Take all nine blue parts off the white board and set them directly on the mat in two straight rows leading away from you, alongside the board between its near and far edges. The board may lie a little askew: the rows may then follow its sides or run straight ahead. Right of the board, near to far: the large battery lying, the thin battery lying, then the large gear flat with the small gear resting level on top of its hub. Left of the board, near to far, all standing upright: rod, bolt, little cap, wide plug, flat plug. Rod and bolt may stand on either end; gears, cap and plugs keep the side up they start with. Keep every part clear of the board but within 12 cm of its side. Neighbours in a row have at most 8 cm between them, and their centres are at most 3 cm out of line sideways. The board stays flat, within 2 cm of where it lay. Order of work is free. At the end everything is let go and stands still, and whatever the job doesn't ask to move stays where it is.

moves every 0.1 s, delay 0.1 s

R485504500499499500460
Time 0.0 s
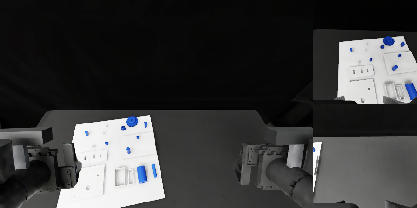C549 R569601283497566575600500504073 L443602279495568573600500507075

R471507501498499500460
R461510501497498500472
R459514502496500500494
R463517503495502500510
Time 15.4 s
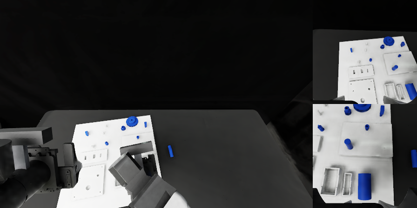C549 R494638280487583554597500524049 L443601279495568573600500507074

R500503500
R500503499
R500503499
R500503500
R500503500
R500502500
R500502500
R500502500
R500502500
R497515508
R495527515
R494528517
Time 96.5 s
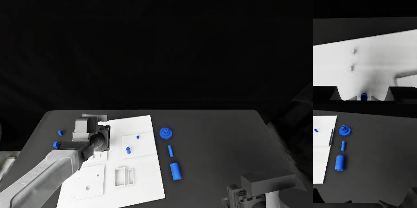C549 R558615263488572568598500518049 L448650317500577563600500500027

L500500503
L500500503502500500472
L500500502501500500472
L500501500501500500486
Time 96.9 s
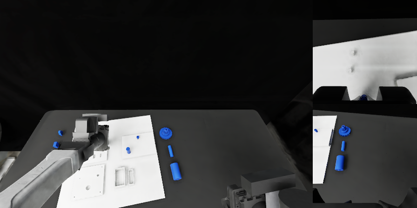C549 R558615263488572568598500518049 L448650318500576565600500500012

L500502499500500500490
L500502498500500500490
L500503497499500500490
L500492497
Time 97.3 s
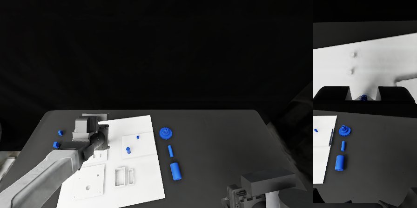C549 R558615263488572568598500518049 L448649319500575566600500500010

L500480497
L494461496
L488443495
L489446497
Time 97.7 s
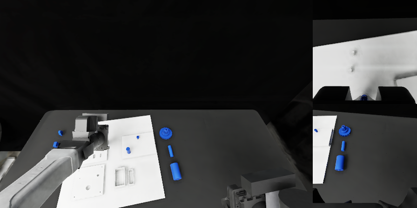C549 R558615263488572568598500518049 L448648318500578563600500500010

L492455497
L495473496
L497486494
L498488494
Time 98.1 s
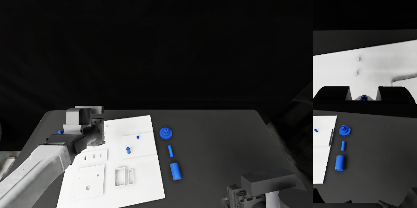C549 R558615263488572568598500518049 L446639318499576565600500501010

L498487497
L497485499
L498485502
L499486503503501500490
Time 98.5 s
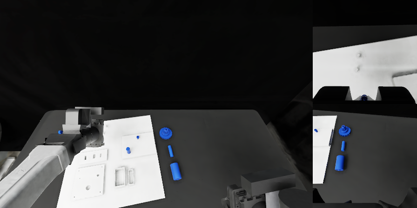C549 R558615263488572568598500518049 L446638317499578563600501501010

L501492503
L502499501
L501504499
L501504499
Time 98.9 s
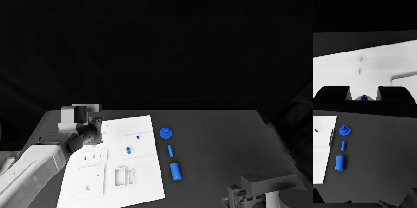C549 R558615263488572568598500518049 L445634318499576565600501500010

L501504499
L501504499
L501504499
L501504499
L500504499
L500504499
L500504499
L486504495499497500490
L471504490499494500490
L462503487499493500490
L455499487501490500490
L456491489503490500490
L458488490504489500490
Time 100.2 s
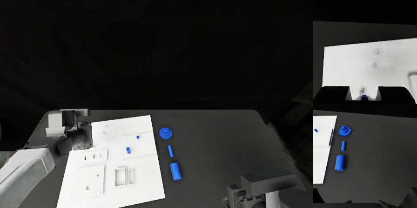C549 R558615263488572568598500518049 L432638312493579561599501511010

L470488495505492501490
L469491494504491501490
L466493493504490501490
L459493491504487501490
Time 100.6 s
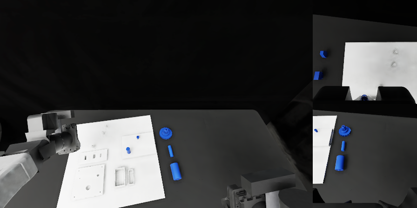C549 R558615263488572568598500518049 L423637309488578561598501519010

L466492494504489501490
L465492494504488501490
L463493494504488501490
L458494491504487501490
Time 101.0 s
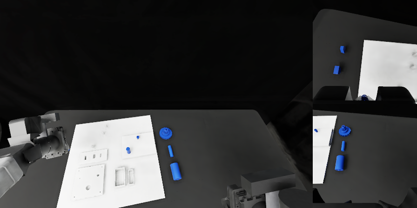C549 R558615263488572568598500518049 L412638306482578559596500529010

L464494493504489501490
L466504493503490502490
L469513494503491502490
L471519495502491501490
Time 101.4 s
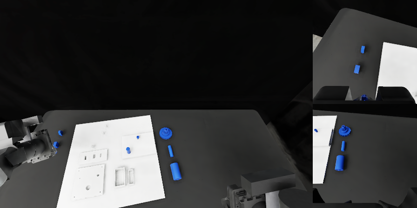C549 R558615263488572568598500518049 L401638303476577558592500539010

L477526497502493501490
L482531500502495501490
L491533502501497501490
L494529503
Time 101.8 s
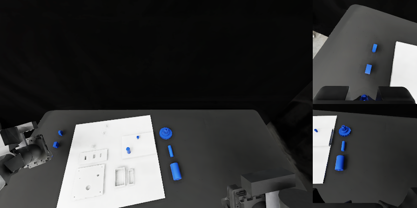C549 R558615263488572568598500518049 L396645301472577558590500543010

L494520505
L494514505502498502490
L495509505502498502490
L495509503
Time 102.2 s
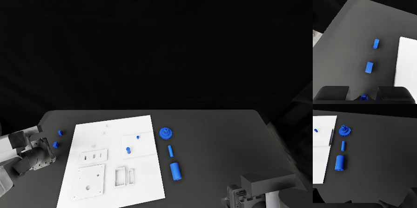C549 R558615263488572568598500518049 L395650301472577558590500543010

L496509501
L496509500
L497509500499498500519
L497509499499498500519
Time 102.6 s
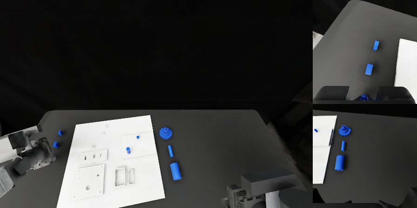C549 R558615263488572568598500518049 L395650302472576559590500543010

L497508499499498500518
L498505499
L499488498
L501474496
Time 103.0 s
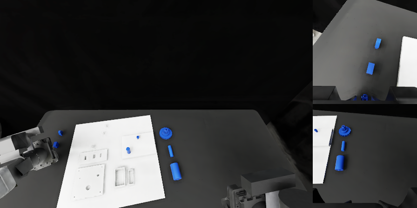C549 R558615263488572568598500518049 L395652301471576558590500544029

L508460482
L514445469
L512448474503500501500
L508466482
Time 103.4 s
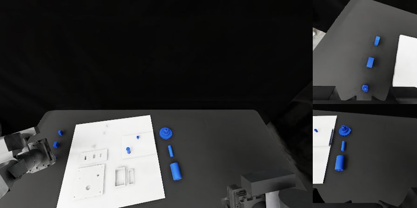C549 R558615263488572568598500518049 L397641296470575559589500545029

L504489490
L505503490496500498500
L504502491497500498500
L503501492497500498500
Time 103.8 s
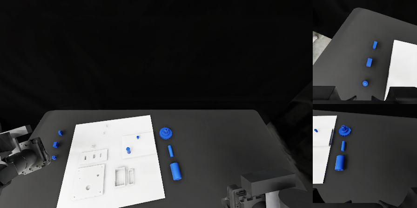C549 R558615263488572568598500518049 L398638295470574560589500545029

L503499494
L502498497
L501496500
L500494502
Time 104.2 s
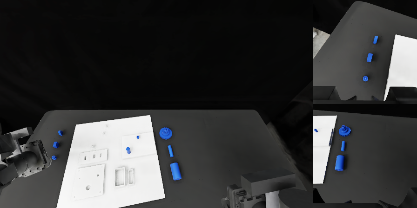C549 R558615263488572568598500518049 L399640293471577557589500545029

L499494502
L499494503
L499494503
L499494503
L499495503
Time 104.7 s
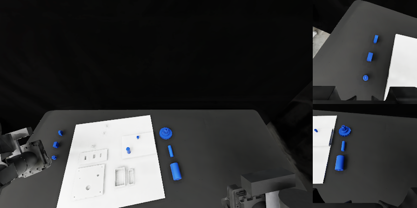C549 R558615263488572568598500518049 L399639293471577556589500545029

L499496503
L499497503
L499497502
L499497502
L509481505501503501500
L520465507501506501500
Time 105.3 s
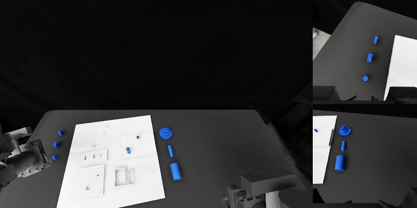C549 R558615263488572568598500518049 L398638293471577557589500545029

L537457510501510501500
L552458512500513500500
L557478508497514499500
L554497504494512498500
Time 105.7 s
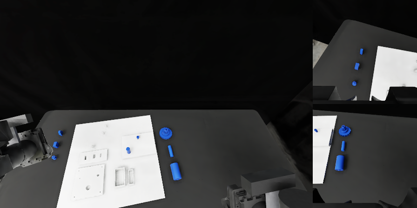C549 R558615263488572568598500518049 L411621300476571566594500534029

L548510500492510498500
L546512500493510498500
L545509504495511499500
L544508507496511500500
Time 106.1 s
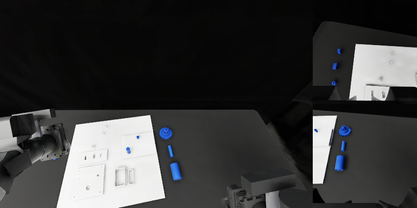C549 R558615263488572568598500518049 L424621301485574565597500523029

L544507509497511500500
L545509510497512500500
L544513509496512500500
L545516509495512500500
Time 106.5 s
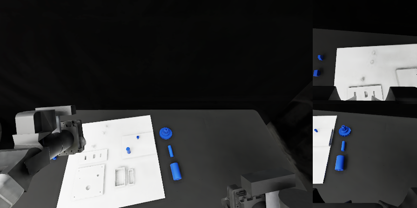C549 R558615263488572568598500518049 L440619305495573569600499509029

L545518509494512501500
L545517509494512501500
L545518509494512501500
L545519509494512501500
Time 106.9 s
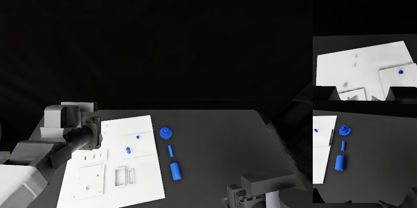C549 R558615263488572568598500518049 L452619308502573569600499498029

L544521508494512501500
L544527507494511501500
L542532506495511502500
L539534506495510502500
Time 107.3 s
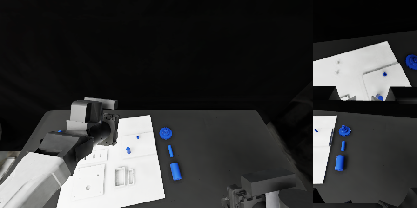C549 R558615263488572568598500518049 L466620312510573567599499487029

L529529506496507501500
L523526508498506501500
L518524508499505501500
L517524509500504501500
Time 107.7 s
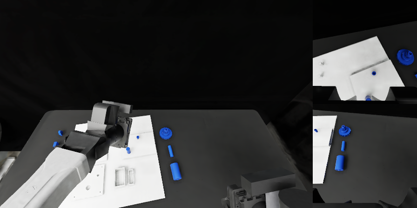C549 R558615263488572568598500518049 L474626313514575564598500480029

L518526507499505501500
L516526505498504501500
L514525504498504501500
L512525503498504501500
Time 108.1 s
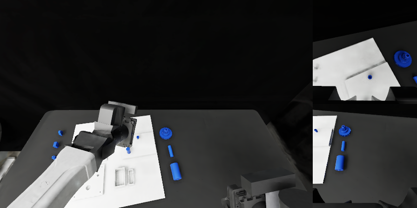C549 R558615263488572568598500518049 L477628314515575565597499478029

L512525503498504501500
L512526502497504501500
L512526500497504502500
L510525499496503502500
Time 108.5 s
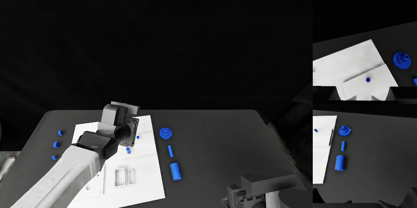C549 R558615263488572568598500518049 L479630316516574565597499477029

L508522499497503502500
L506521499497503502500
L505520499497502502500
L505520499497502502500
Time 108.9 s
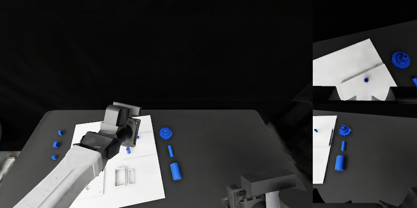C549 R558615263488572568598500518049 L480631316517574565597499476029

L505521498497502502500
L504518498497502501500
L502513497497502501500
L500507498
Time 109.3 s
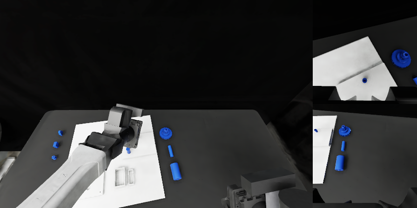C549 R558615263488572568598500518049 L481634316517575564597500475029

L500503498
L500502498
L500502498
L500501498
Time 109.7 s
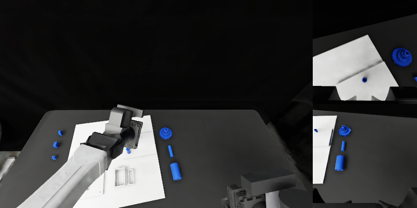C549 R558615263488572568598500518049 L481635316517576563597500474029

hold
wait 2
L503508510
L506516520
L508522526
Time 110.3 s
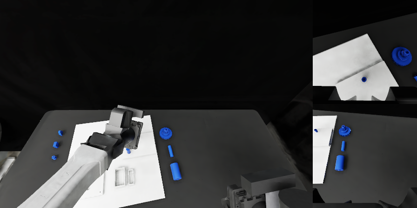C549 R558615263488572568598500518049 L482639317517577561596500474029

L508520527
L507510522504500499500
L506502519506500498500
L505496517506500498500
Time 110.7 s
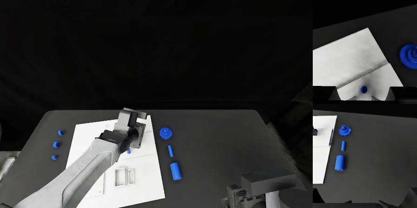C549 R558615263488572568598500518049 L483647320516579559596500474029

L504499514505500499500
L503499510503500499500
L503498510503500499500
L503498510503500499500
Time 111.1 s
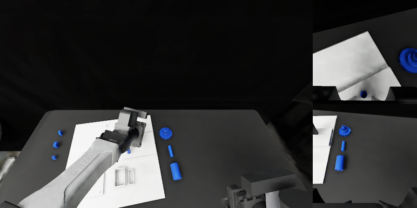C549 R558615263488572568598500518049 L483648322517578560596500473029

L503498510503500499500
L503498510503500499500
L503498510503500499500
L502498508503500499471
L501498505502500500471
L501498502501500500485
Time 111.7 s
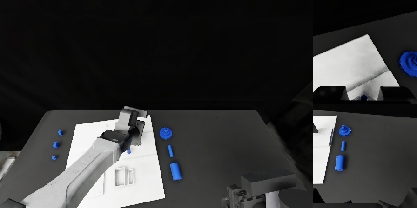C549 R558615263488572568598500518049 L484648324517577562596500473010

L501498502501500500490
L501498502501500500490
L501498502501500500490
L501494502
L501489502
L501481501
L501472501
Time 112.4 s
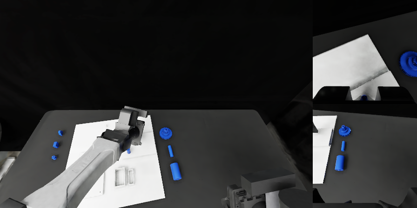C549 R558615263488572568598500518049 L484647324517577562596500473010

L501457501
L501444501
L501451500
L499467494
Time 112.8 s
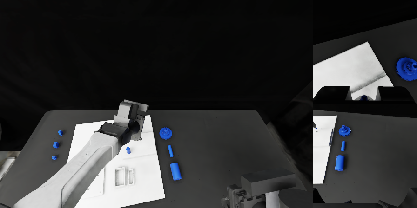C549 R558615263488572568598500518049 L484638327517575564596500473010

L496486485496500501490
L495493482495500501490
L497490486
L498488492
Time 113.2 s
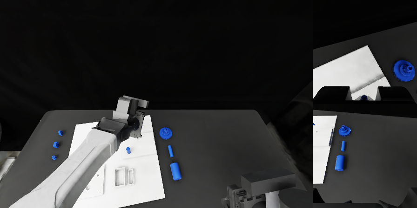C549 R558615263488572568598500518049 L484634325517577562596500473010

L499493496
hold
L500507499
L500508499
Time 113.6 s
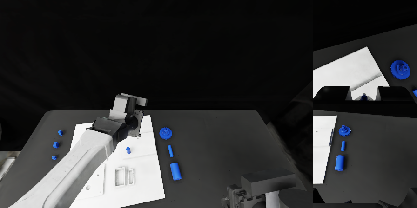C549 R558615263488572568598500518049 L484631324517575563596500473010

L500505501
L501505501
L501504502
L500504502
L501504502
L501504502
L500504502
L486504496500498500490
L472503490500495500491
L466501487500494500491
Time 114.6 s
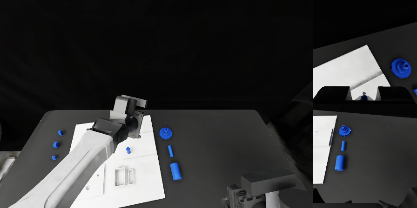C549 R558615263488572568598500518049 L483634323517577562596500473010

L458487488503492500490
L456472494507491499490
L456469493509490499490
L469472498509493499490
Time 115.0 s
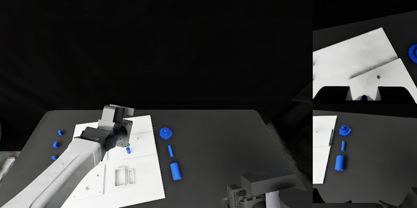C549 R558615263488572568598500518049 L469638316511580559598500482010

L469478496507492499491
L465482494506491500490
L458484488505488500490
L466482493505490500490
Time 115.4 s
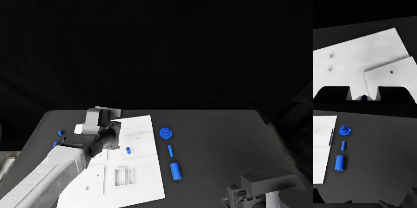C549 R558615263488572568598500518049 L462637313507579560599500488010

L465480494506489500490
L464480494507489500491
L457483487506486501491
L464483492505489501490
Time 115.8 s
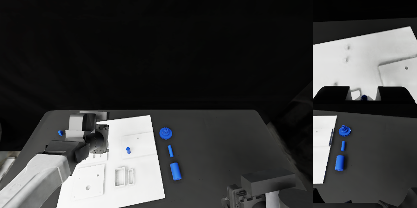C549 R558615263488572568598500518049 L450636308502579561600499499010

L462482493506488502490
L461483492506487502491
L456484486505485502490
L464484491505488502490
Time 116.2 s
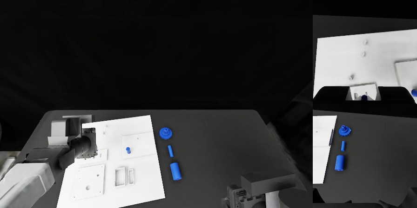C549 R558615263488572568598500518049 L441636305496579561600499508010

L462483492505488502491
L461484490505488502491
L455485486505486502491
L464485489504488502490
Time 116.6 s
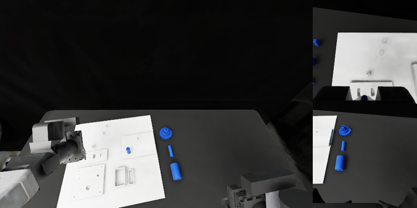C549 R558615263488572568598500518049 L429636300488579560598499521010

L464485490504489503491
L462485489504489503491
L456486485504488503490
L450488482504487503490
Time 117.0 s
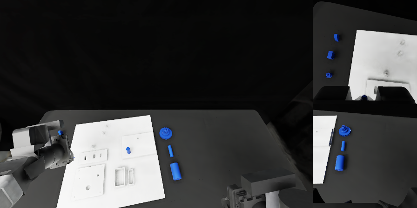C549 R558615263488572568598500518049 L420636297482579559595499530010

L450490482504488503490
L454492484504490503491
L459501486504492503491
L463510489504493503491
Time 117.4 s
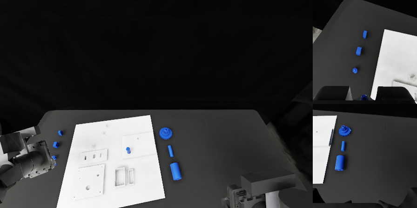C549 R558615263488572568598500518049 L405637291473579555590500544010

L473511493504496503491
L482515498504499503490
L489519503504500503491
L492519504503501502490
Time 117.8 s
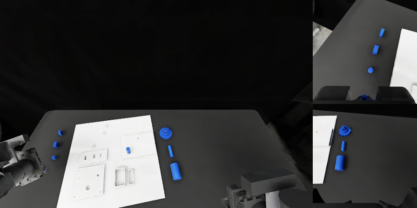C549 R558615263488572568598500518049 L398642287469578555587500549010

L493516503
L492508504503500502491
L492504504503500503490
L493501504503500503491
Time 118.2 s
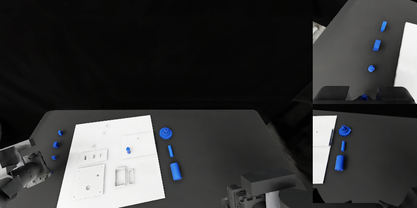C549 R558615263488572568598500518049 L398649287470577556588500548010

L493500502
L494499501
L494498501
L495498500501500501518
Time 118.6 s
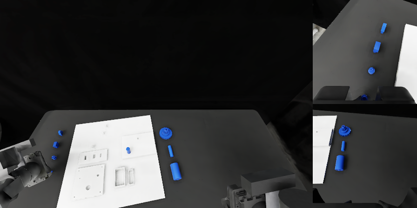C549 R558615263488572568598500518049 L398649288469576557588500548010

L495499499500500501518
L495499499500500501517
L497499499
L499488498
